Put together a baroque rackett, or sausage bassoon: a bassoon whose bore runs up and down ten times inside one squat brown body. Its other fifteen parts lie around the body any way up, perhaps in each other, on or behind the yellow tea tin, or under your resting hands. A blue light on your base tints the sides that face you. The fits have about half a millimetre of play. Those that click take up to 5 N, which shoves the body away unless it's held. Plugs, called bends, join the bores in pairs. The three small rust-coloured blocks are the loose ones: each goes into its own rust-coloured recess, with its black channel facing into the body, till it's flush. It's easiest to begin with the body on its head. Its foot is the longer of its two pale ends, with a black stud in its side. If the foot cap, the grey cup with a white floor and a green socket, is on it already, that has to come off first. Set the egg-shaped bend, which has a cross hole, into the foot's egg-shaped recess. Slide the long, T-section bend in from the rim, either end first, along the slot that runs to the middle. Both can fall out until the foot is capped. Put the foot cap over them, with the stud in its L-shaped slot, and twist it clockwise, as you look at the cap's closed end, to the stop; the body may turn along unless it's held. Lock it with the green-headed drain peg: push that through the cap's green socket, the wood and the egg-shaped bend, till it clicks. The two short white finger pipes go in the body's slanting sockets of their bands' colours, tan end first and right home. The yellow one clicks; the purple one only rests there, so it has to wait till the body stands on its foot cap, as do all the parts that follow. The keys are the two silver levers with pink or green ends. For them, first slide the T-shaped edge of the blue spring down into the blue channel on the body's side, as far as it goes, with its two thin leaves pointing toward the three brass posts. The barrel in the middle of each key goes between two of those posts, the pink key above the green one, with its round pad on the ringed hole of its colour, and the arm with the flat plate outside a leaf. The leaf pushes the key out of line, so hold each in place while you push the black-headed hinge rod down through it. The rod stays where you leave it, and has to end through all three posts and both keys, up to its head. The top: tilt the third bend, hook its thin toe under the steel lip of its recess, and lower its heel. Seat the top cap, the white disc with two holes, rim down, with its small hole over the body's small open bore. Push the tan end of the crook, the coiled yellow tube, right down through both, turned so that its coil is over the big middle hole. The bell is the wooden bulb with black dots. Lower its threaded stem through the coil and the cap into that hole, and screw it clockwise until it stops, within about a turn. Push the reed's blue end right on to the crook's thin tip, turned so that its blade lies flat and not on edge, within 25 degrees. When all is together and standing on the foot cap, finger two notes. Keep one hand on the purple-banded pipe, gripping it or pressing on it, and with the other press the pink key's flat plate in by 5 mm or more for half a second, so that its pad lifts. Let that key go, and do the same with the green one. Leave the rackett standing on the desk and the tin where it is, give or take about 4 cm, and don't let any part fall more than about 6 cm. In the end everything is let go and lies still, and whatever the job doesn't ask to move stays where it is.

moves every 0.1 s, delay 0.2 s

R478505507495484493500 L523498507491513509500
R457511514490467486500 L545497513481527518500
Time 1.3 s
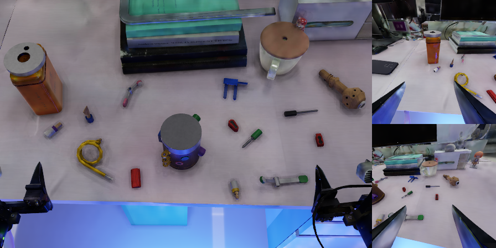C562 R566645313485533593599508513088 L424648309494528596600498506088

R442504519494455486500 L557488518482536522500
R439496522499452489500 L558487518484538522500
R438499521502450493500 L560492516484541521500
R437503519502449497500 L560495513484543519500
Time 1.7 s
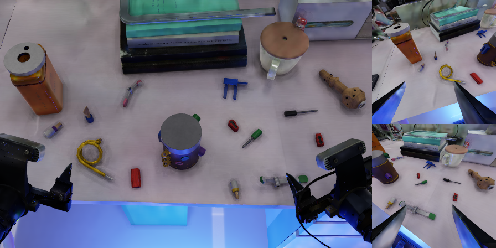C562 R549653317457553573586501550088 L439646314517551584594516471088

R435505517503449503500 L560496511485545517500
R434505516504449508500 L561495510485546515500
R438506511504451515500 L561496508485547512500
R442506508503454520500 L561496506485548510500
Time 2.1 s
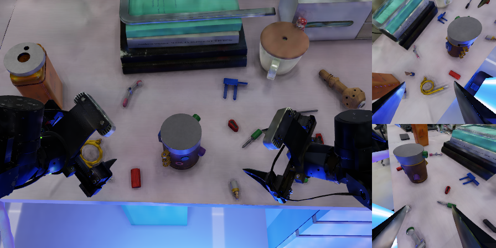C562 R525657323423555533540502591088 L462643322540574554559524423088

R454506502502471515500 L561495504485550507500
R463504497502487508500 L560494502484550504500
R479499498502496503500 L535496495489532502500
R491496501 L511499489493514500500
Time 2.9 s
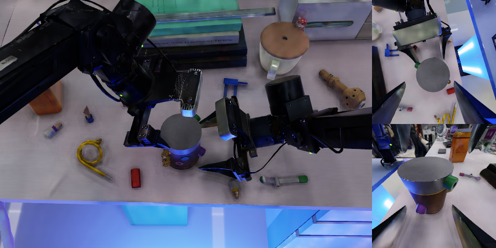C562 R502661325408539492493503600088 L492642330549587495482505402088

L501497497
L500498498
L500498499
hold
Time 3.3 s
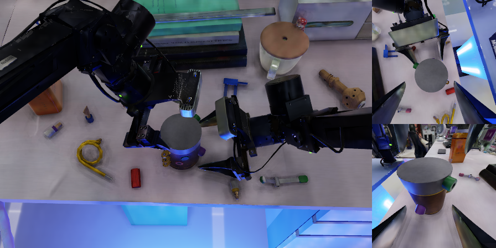C562 R502660325408539493493502600088 L492641329550586494482503402088

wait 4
R489502499501500501500 L506508498500498500500
R477504498 L512517496500496500500
R476507498 L513518497501496500500
R482508500 L510515501502497500500
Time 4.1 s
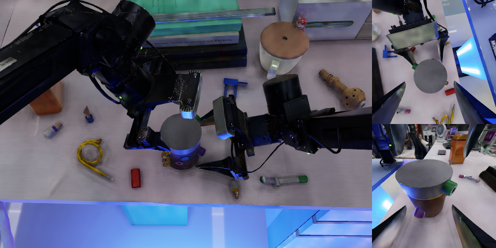C562 R499660325408538492492501600088 L493643327551586493482503402088

R490505502 L505509505
R494503502 L503506504
R498502502500500500490 L501505503501499502490
R500502502500500500490 L500505502500499502490
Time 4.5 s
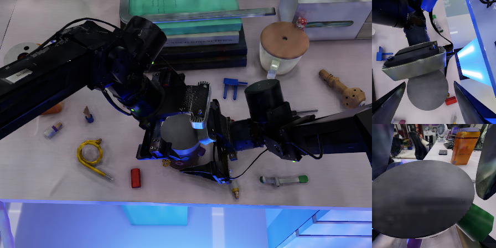C562 R493662324408537492492501600088 L497647327552585495484504401088

R500502500500500500481 L499504502500499502481
R500502500500500500481 L499504502500499502481
R501502500500500500481 L499504501500499502481
R501501500500500500481 L500504501500499501490
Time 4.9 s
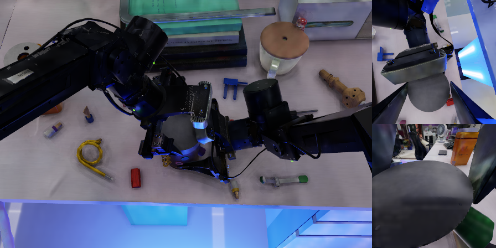C562 R493662324408537492492501600073 L497647327552586496484504401074

R501501500500501499490 L499504501500500501490
R500501500500500499490 L500503501500500501490
R500501500500501500490 L499503501
R501501500 L499503501
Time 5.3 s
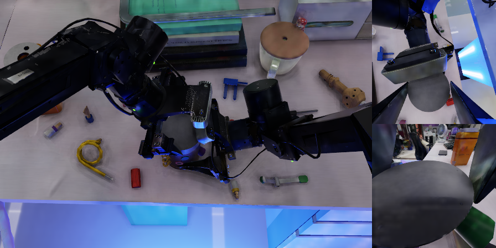C562 R493662324407537492492501600072 L497647327551586496485504401074

L499503501
L499503501
L499502501
L499502501
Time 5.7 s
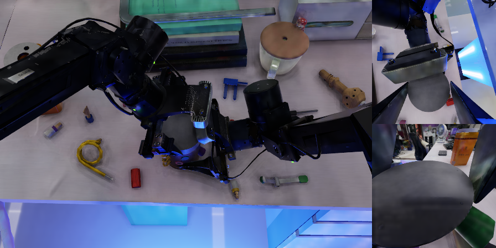C562 R493662324407537492492501600072 L497647327551586496485504401074

L499502501
L500502501
L499502501
L499502501
L499502501
L499502501
L499502501
L499502501500493501490
L499502502500487501490
L500502502500482501490
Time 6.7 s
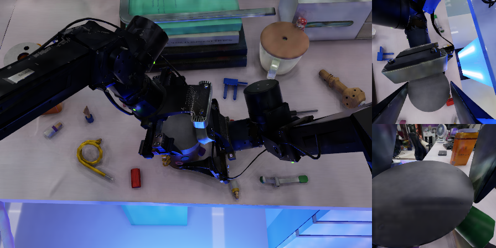C562 R493662324407537493493501600072 L497647327552586496486504401074

L500502502500481501490
L499502502500481501490
L499502502499481501490
L499502502499480500490
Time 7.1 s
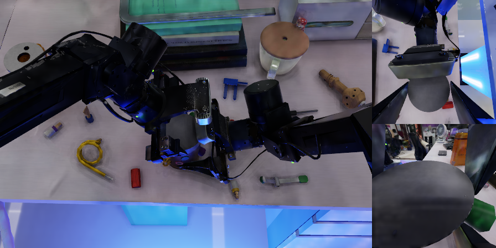C562 R493662324407537493493501600072 L497647327552585506505504400074

L499502501499480500490
L499502501499487500490
L499502501499493501490
L499502500499497501490
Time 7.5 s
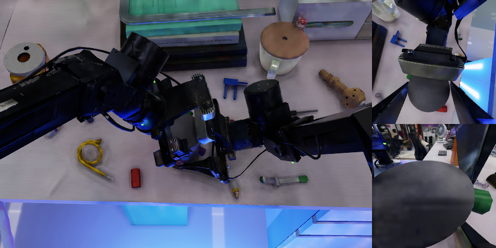C562 R493662324407537493493501600072 L497647327549585517526504403074

L499502500
L499502500
L498502500
L498502500
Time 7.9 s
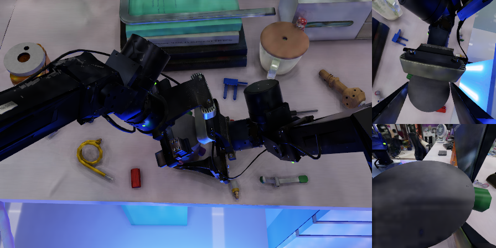C562 R493662324407537493493501600072 L497647327549585518528504404074

L499502500
L499502500
L498502500
L498502500
L499502500
L499502500
L498502500
L498502500
L499500500
L499499500
L499497500
L499495500
L499493499500499500490
L499491500
L499488500
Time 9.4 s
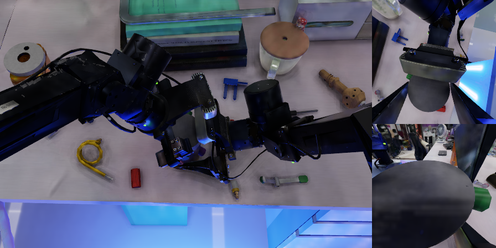C562 R493662324407537493492501600072 L497647327548586518529504404074

L499485499
L499482500
L499481500
L500484500
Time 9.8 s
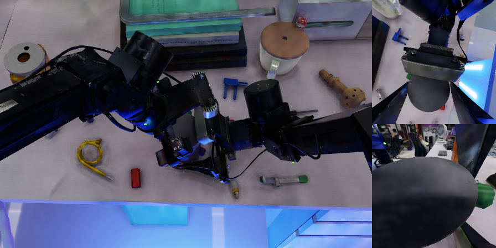C562 R493662324407537493492500600072 L497646327546587518529504404074

L500487499
L500488500
L500488500
L500488500
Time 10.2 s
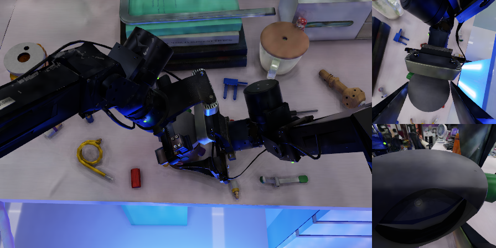C562 R493662324407537493492501600072 L497644327546587518529504404074

L500489499
L501491499
L502495500
L503496500
L503496500
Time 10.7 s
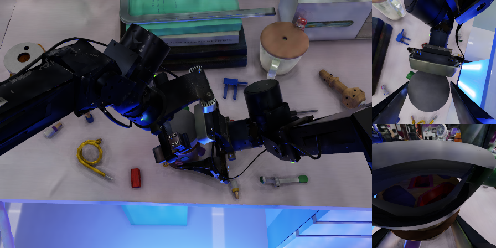C562 R493662324407537493492501600072 L496642326546587518530504405074

L503497500
L503497500
L503497500
L503497500
L503498500
L503498500
L503498500
L503498500
L503498500
L503498500
L503498500
L502498500
L502498500
L503498500
L502499500
L502499500
R499500500500499499517 L497496501
R499500500500499500517 L491494501
R500500500500500500512 L481492503
L474493505
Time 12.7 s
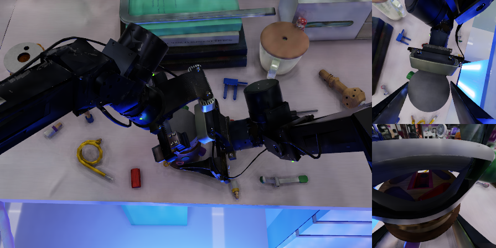C562 R493662324407537492492502600081 L495642327547587518530504405074

R506497500 L460498511500502498490
R512489501501498502500 L443509515498502500490
R519485501502498503500 L433519517496503498490
R523483501502497503500 L435523513495505495490
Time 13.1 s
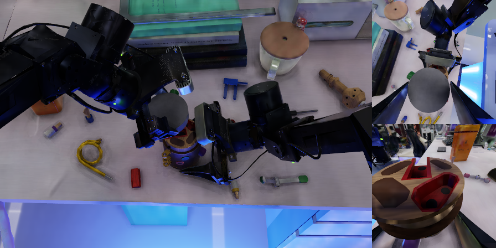C562 R494664325409540493494503600087 L488634331558579519527503404074

R527482500501497504500 L458541504495502502490
R530481500501497504500 L479559497495497512490
R537479503498497501490 L498569492495494518490
R543479505494497497490 L500571495496491521490
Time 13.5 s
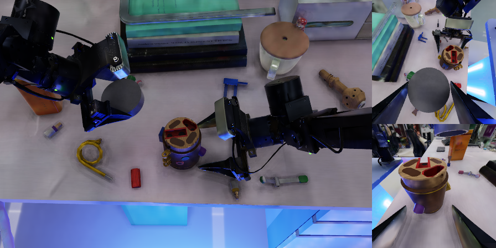C562 R504661326409540494495504600087 L471639338566573518525502403074

R532487504491507485481 L495561496496492517490
R518494502490517474485 L489549496496493512490
R509499509494529472481 L484533497496494510490
R511502515496537475487 L483524496496496509490
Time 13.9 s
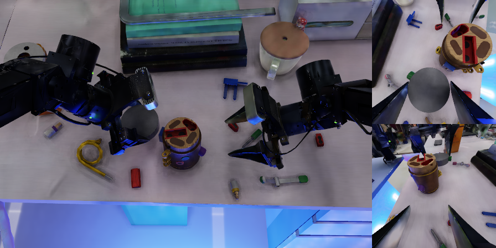C562 R517658328415553495501512599069 L477657337557580520528505404074

R511502519500544484483 L483519494496497509490
R510499521504546490488 L484519492495497509490
R508497522507548499484 L484520491494497509490
R508495523511548504489 L484520491494497509490
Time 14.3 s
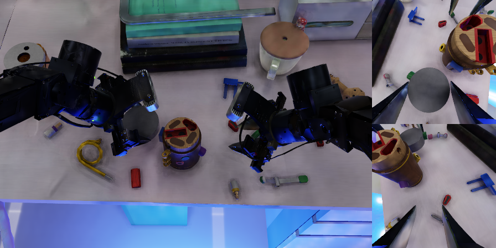C562 R521662332442578524548509587046 L476659338556579523529506405074

R504492518509531506494 L486516493495497508490
R500488513506514506500 L491510496498498506490
R498487509504504505500 L495505499499499503490
R497490506503501504500 L498502499
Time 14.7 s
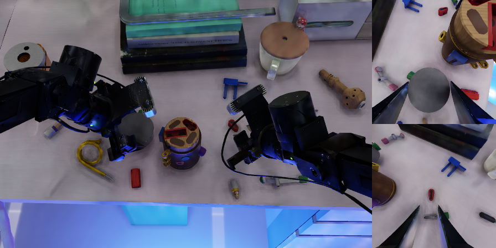C562 R525664338463577553582501557033 L473663336551584520531504405074

R497491505503500503500
R497491505503500503500
R498493504503500502500
R498496503
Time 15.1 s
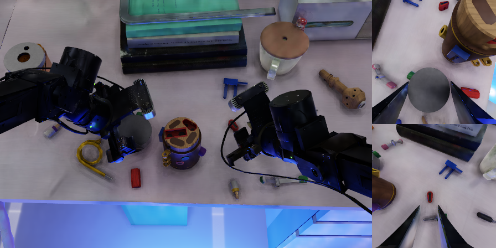C562 R525663339462575554583502555033 L472664336549585520531504405074

R499498501
hold
hold
hold
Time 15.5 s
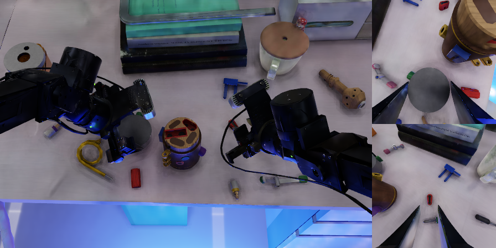C562 R524661340462573556583502555033 L472664336549585520532504405074

L500503500501500499490
L500506500501501498490
L500505500
L501504501501501497490
L502504500501501497490
L502504499500501497490
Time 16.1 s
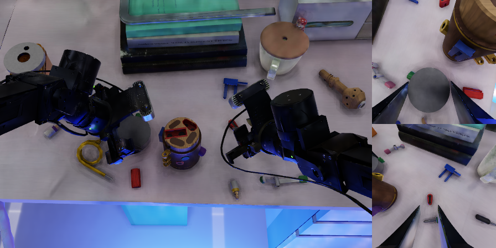C562 R524661340461573556583502555033 L472666336549584520531505405074

L503502499
L503502499
L502502499
L502502499
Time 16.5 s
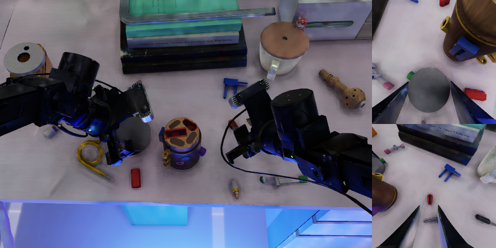C562 R524661340461573556583502555033 L472667336551584521531505405074

L502501499
L502501499
L501501499
L501501499
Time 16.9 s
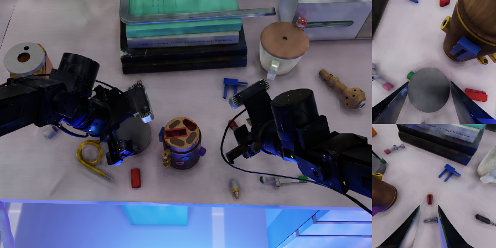C562 R524661340461573556583502555033 L472667336551584521531505405074

hold
hold
hold
hold
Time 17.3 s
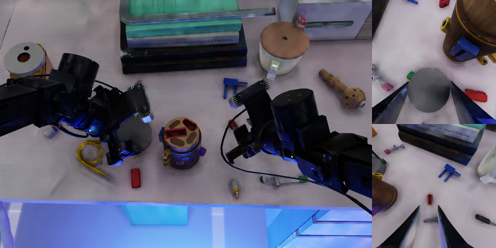C562 R524661340461573556583502555033 L472667336552583521531504405074

L500500499500500500514
L500500499500500500514
L500500499500500500511
hold
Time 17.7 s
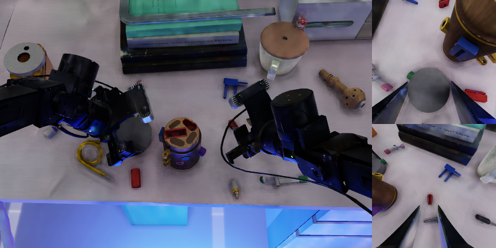C562 R524661340461573556583502555033 L472667336552583520531504405081

hold
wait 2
L497495499
L494490498
L492487497
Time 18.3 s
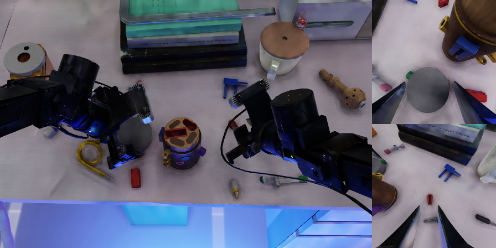C562 R524661340461573556583502555033 L472667336552583520531504405087

L491487497
L491487497
L491487497
L494492497
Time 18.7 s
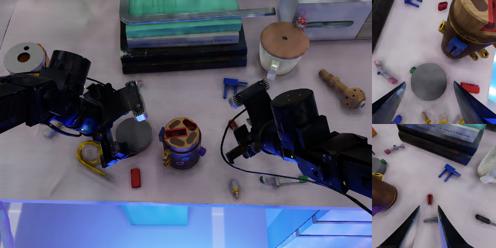C562 R524661340461573556583502555033 L470664335552583521531504405087

L498496499
L499498500
L499498500
hold
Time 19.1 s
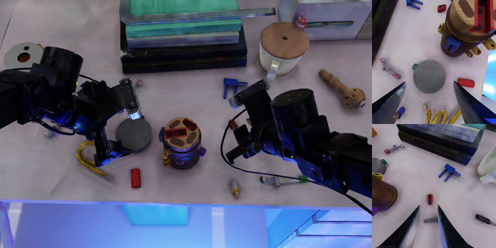C562 R524661340461573556583502555033 L468661335552583521531504405087

hold
hold
hold
hold
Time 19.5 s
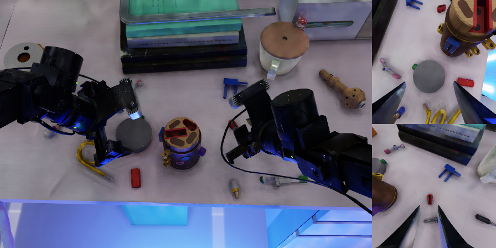C562 R524661340461573556583502555033 L468661334552583520531504405087

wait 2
R496506506
R492513511
R491515513
R492512512
R494507510
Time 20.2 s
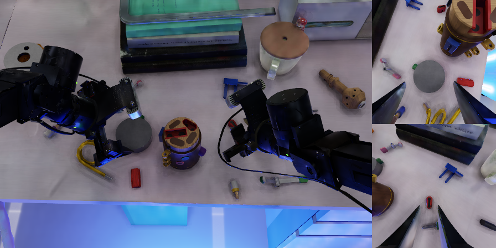C562 R523665342461574556583502555033 L468660334552583520530504405087

R495505507
R496504505
R497503504
R499502502
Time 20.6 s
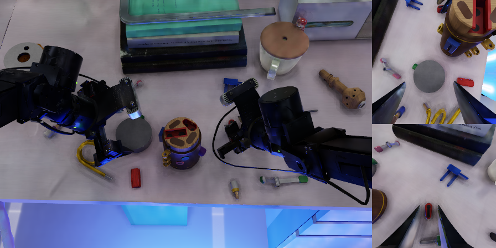C562 R521668345461573556583502556033 L468660334552583520531504405087

hold
R499501501500500500494
R499501501499500500494
R500501501499500500487
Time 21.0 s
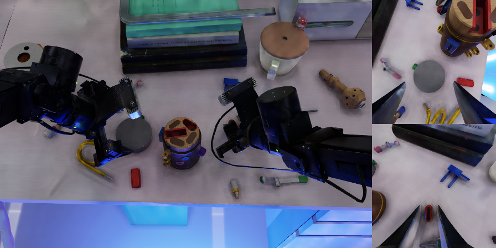C562 R520668345461573556583502556032 L468660334552583520531504405087

R500501500499500500487
R501502499499500500487
R500502499499500500490
R500501499500500500492
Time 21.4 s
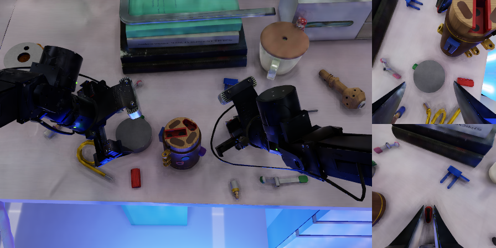C562 R520668346461573556583502556016 L468660334552583520531504405087

R500501499500500500492
R500501499500500500495
R500501500500500500504
hold
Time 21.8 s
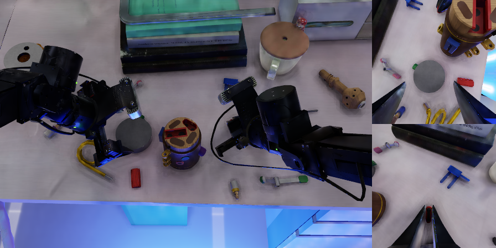C562 R520668346461573556583502555013 L468660334552583520531504405087

hold
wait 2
R501489498 L509486490508506505495
R501478497 L518473480515513509495
R502472489487502504500 L530465472524519513489
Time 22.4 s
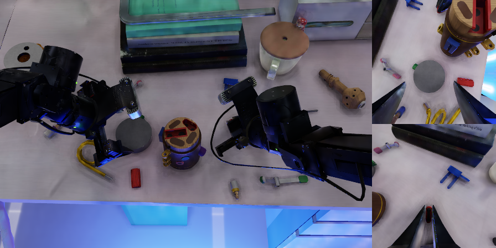C562 R520668346461573556583502555013 L468660334552583521530506405086

R502472483476504509500 L533468469529520515492
R505480475463507513500 L536468469532519513488
R506486471455509515500 L536466472533518510492
R505486468453512516500 L538472479533518507488
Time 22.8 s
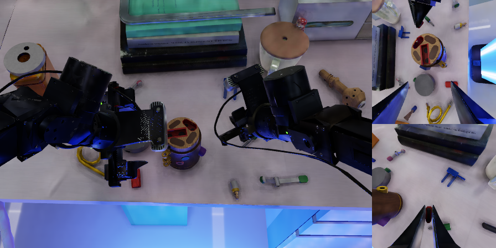C562 R521659343457579543584518550014 L481645322548581534502537407074

R505486465452514516500 L539478484533520505492
R504483465452517516500 L539486490534524503489
R504481466453518516500 L540488494535527502492
R503481467454519516500 L542491496537527502489
